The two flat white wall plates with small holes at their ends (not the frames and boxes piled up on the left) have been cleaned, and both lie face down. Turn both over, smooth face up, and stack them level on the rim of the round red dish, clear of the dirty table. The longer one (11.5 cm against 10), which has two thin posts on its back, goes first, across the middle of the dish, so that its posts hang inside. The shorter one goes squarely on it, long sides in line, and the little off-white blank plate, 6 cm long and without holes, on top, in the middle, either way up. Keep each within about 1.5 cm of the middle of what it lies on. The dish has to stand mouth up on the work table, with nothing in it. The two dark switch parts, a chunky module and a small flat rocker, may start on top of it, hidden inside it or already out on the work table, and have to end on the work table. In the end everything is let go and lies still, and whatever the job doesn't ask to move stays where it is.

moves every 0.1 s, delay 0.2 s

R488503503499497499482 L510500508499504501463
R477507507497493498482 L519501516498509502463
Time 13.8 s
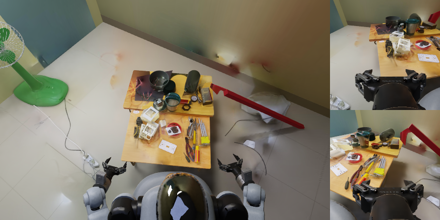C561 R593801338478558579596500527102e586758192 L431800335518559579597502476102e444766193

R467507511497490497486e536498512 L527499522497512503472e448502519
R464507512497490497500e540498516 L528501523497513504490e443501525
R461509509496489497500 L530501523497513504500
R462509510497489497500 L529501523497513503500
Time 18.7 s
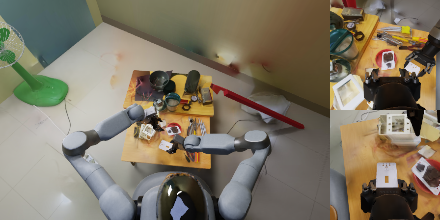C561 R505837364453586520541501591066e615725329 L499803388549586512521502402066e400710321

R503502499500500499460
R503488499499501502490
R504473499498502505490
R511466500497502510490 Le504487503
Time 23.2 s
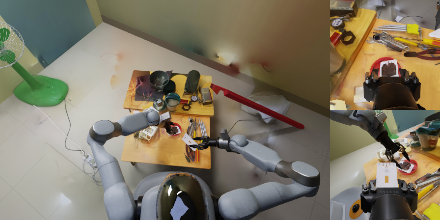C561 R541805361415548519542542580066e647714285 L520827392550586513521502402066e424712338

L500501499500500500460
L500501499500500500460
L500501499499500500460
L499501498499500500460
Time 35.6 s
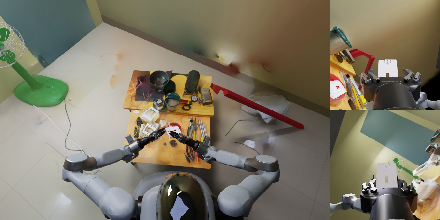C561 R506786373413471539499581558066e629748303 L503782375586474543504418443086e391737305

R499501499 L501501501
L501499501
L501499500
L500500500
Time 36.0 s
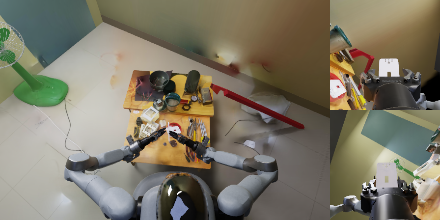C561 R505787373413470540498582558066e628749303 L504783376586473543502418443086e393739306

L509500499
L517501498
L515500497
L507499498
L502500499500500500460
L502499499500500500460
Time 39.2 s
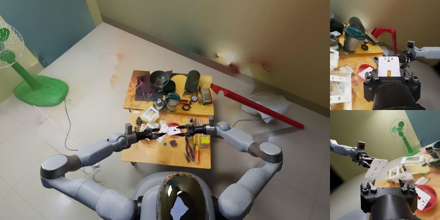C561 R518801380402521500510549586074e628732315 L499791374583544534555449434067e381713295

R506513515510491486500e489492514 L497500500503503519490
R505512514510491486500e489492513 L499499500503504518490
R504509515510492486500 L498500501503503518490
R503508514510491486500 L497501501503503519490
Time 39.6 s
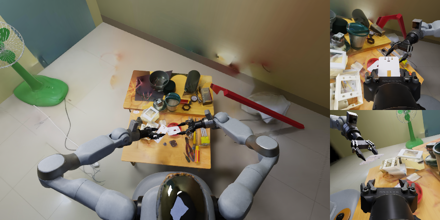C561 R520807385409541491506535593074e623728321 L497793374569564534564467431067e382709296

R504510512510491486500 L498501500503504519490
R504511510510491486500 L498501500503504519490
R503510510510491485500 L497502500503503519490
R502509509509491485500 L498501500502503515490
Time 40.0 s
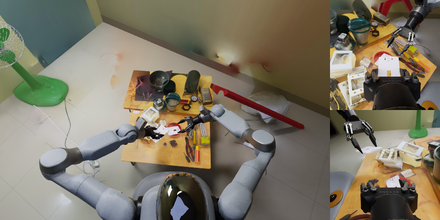C561 R521812389421560487499521598074e618723327 L495796375550580534567489427067e386704303

R501508508509491486500e488490510 L500500500502503511490
R500511507508492489500e489495509 L499500501501501506490e512478512
R497510506506494492500 Le510476508
R499510505505496493500 L497499501
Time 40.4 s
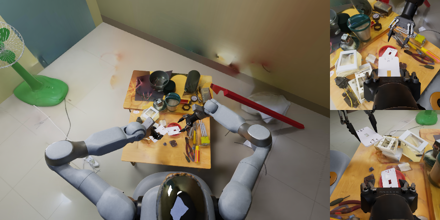C561 R523816392436576487490509599074e613718331 L495797374538586535566501425067e390699309

R501509505504497495500
R501508503502497496500 Le507483503
R500505502501498498500 Le509479504
R500504501502499497500 L498499501
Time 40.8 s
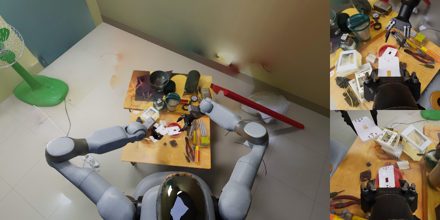C561 R522820394443581488486505599074e610717333 L495796374538586534566501425067e393694311

R501506501503498496500
R498506499502497495500 Le509482503
R497506499502497495500 Le511478504
R498504499502497497500
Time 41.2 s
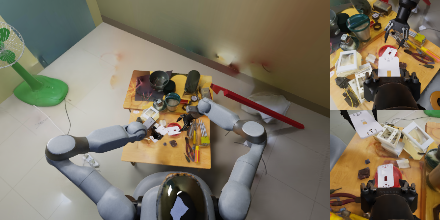C561 R522822395448585489483502599074e608717335 L495796374538586534566501425067e395690312

R500502499
hold
hold
hold
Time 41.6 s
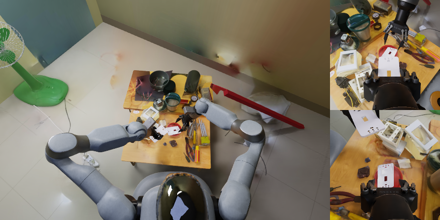C561 R521823395450586489481501598074e607716336 L494796375537586535566502425067e396686313

hold
hold
hold
hold
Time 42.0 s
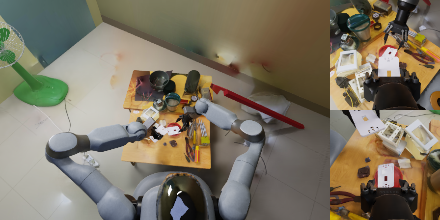C561 R521823395450586489481501598074e606716336 L494796375537586535566502425067e397685313

R495510498
R489519496500501500500
R487524494
R489522494 Le508487503
R494514497 Le510484503
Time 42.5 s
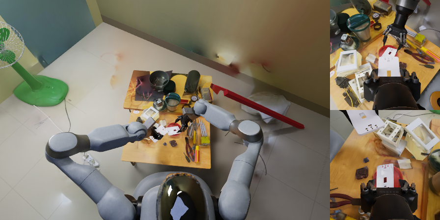C561 R518828394450586490481501598074e605718337 L494796375537586535566502425067e397684313

R497508498 L498500501
R500504500500500500460
R500502499500500500460
R500502499500500500460
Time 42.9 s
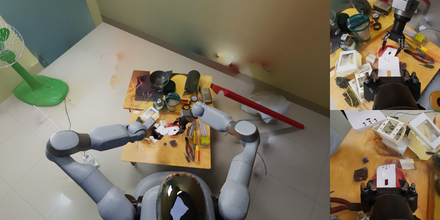C561 R517831393450586490481501598064e603721337 L495796374537586534566502425067e399682313

R500502499500500500460
R500502499500501500460
R500502499500501500460
R500490499498501502490
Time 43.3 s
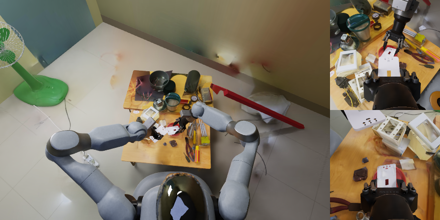C561 R516831394450586490482501598060e603721337 L494796374537586535566502425067e399681313

R500478499497502504490
R509469498496505507490 Le506491502
R517466496494507510490e532501481 Le507489502
R515480498496505507490e523504485
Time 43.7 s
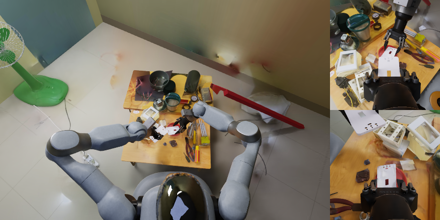C561 R517825392446583488485504599060e606720335 L495796374537586534566501425067e400681314

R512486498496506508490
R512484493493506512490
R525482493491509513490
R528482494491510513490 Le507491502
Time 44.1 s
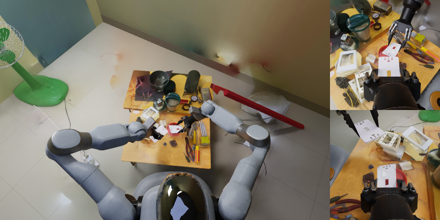C561 R523818389434574486492511599060e616721329 L495796375537586535566502425067e401678314

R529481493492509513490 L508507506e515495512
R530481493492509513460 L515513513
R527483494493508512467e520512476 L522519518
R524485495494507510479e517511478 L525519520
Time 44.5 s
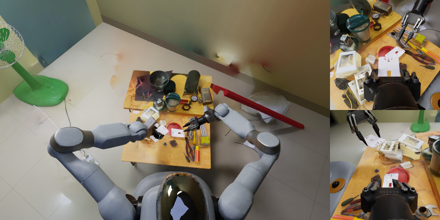C561 R534810386420558487501523597020e625724320 L497799377537586535566502425067e405678317

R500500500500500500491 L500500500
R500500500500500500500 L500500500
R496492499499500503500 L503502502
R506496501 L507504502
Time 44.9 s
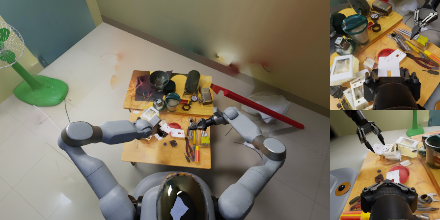C561 R537808384416553487503527596000e629726315 L501801380537586535566502425067e410680323

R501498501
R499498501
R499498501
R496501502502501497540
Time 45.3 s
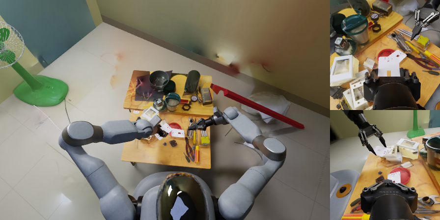C561 R539808384416552488504528596000e629726315 L502802381537586535566502425067e410680324

R493506503504501492540
R489509502506500488540
R487511502507500486540
R487510501508500485539
R487510501508500485528
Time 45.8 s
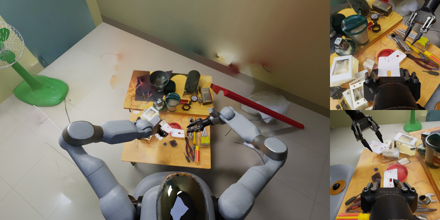C561 R537813386425566494510520598049e629724316 L502802381537586535566502425067e411680324

R487509500506500488513
R488508499505500491500e496501504
R491508499504500493500e496503503
R491506500503500495500
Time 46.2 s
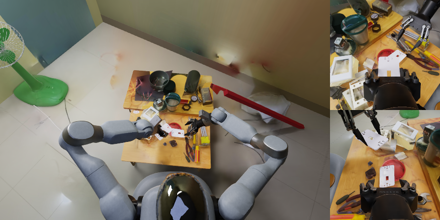C561 R533818387439579502514508599077e628721317 L502803381537586535566502425067e411680324

R493504499502500496500
R495504499502500496500
R496504500502500496500
R495504500502500496500
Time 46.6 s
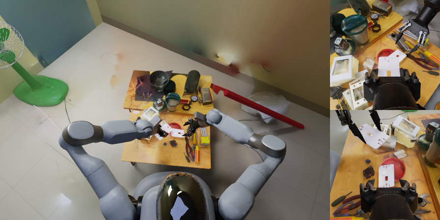C561 R531821387444583505515504599077e627722319 L502802381537586535566502425067e411680324

R496504501502500495500
R497503500502500496500
R497501500
hold
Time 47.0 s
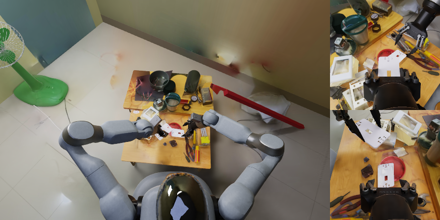C561 R530823388449586507516501599077e626722320 L502802381537586535566502425067e411680324

hold
hold
R494509500
R488519500
R486524499
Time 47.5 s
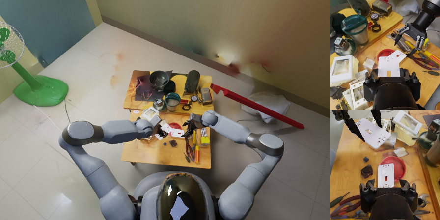C561 R529823388450586508516500599077e624723321 L502802381537586535566502425067e411680324

R489523500
R494514501
R498507500
R500503501500501500460
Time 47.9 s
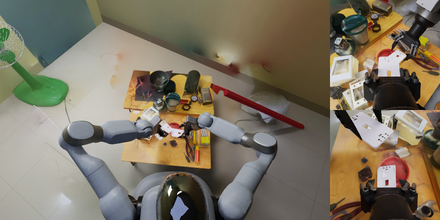C561 R524831388450586507515500599077e621726324 L502802381537586535566502425067e411680324

R500502500500501500460
R500501500499500500460
R500500500499500500460
R500500500500500500460
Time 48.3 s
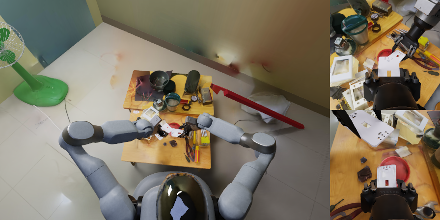C561 R524832388450586508516500599060e620727324 L502802381537586535566502425067e411680324

R501500500500500500460
R500489499499501503490
R500477500498502505490
R509469500497503508490
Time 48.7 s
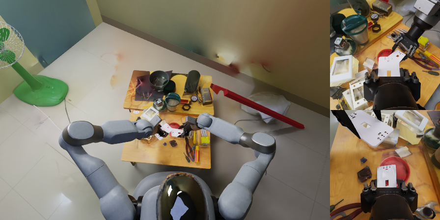C561 R524831387449586507516502599060e622726323 L502802381537586535566502425067e411680324

R516466498496504511490
R516479500498504507490
R514484499497504508490
R512481495495505513490
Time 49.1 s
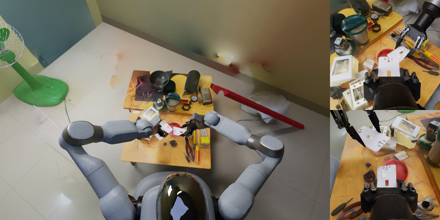C561 R529821387440580506521508597060e628724317 L502802381537586535566502425067e411680324

R524481496494507515490
R528481495494507515490
R530480494494507514490 L508506506
R530479494493507514490 L516513513
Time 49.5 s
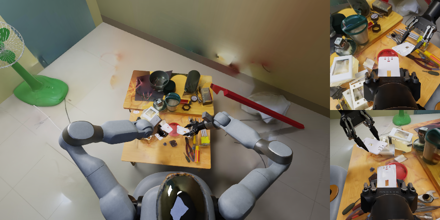C561 R535812383425566505524521595060e634724309 L502802381537586535566502425067e412681325

R524484496495506511490 L522519518
R518489498497504507490 L523520520
R512491498498503506490 L521518519
R507494501499502503490 L519518518e517522516
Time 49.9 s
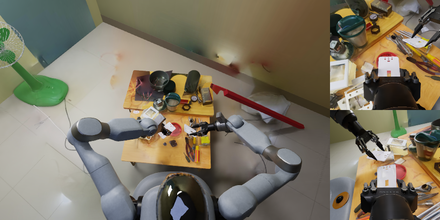C561 R544806381416554506527532591060e639724301 L510809386537586534566502425067e418685331

R504499501 L518518516e514523514
L516517513
R500498501 L512513511
R500498501 L507508507
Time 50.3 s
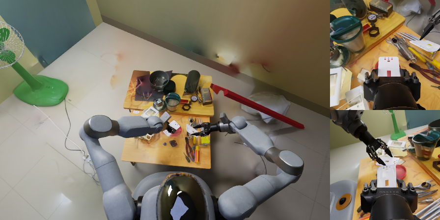C561 R546805380415552507528534590060e640724299 L518815393537586534566502425067e425692336

L505508505
L505509504
L504510503
L503508502
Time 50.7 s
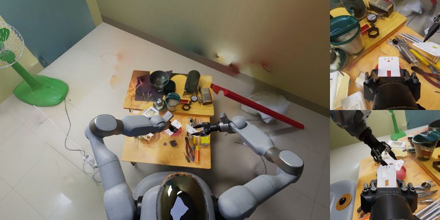C561 R545805381415552507528534590060e640724299 L520819395537586535566502425067e429695339

L503506502
L503506501e498511501
L503506502e498512501
L502507501
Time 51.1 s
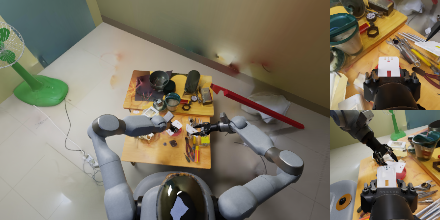C561 R545804381415552507528534590060e640724299 L521821396537586535566502425067e430698340

L501504502
L501502500
hold
hold
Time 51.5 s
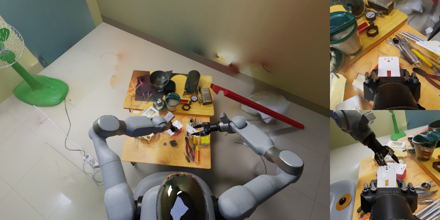C561 R545804381415552507528534590060e640724299 L522823396537586535566502425067e430701340

hold
L501508502
L501515503
L500519502
L499518501
L499512500e497515500
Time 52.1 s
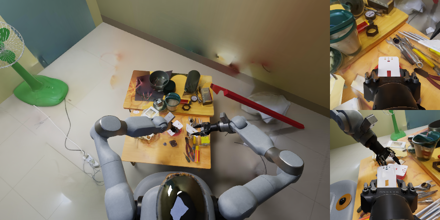C561 R546804381415552507528534590060e640724299 L522827397537586535566502425067e431703341

L499507500e495512499
L499503500500499500514
L499501501500499500514
L499500500500500500512
